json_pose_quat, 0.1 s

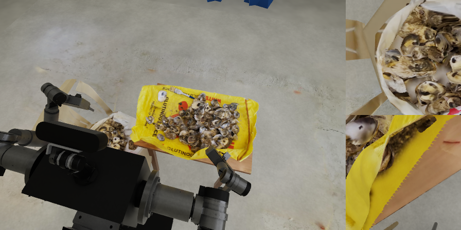R 314 -407 92, 56 0 -83, -51 -79 -35, 92. L 403 388 104, 31 -2 -95, 0 -100 2, 92. Camera -84 -272 1069, 51 13 -85, 25 -97 0
{"right": {"position": [0.314, -0.407, 0.092], "rotation": [0.095, -0.903, 0.312, -0.279], "gripper": 0.092}, "left": {"position": [0.403, 0.388, 0.104], "rotation": [0.008, 0.988, -0.001, 0.155], "gripper": 0.092}}

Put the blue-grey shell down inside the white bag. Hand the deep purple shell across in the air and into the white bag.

{"right": {"position": [0.315, -0.406, 0.094], "rotation": [0.094, -0.906, 0.309, -0.275], "gripper": 0.078}, "left": {"position": [0.403, 0.383, 0.105], "rotation": [0.009, 0.988, -0.005, 0.156], "gripper": 0.071}}
